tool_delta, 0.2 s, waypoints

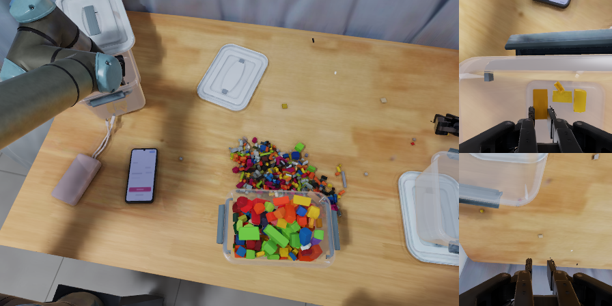R 505 603 360, 2 70 71, -100 0 3, 22. L -331 706 545, 21 97 13, -91 24 -34, 19. Camera 804, 0 91 41, 100 0 0

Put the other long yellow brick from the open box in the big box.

R500500500499500499501 L501512535500500500482
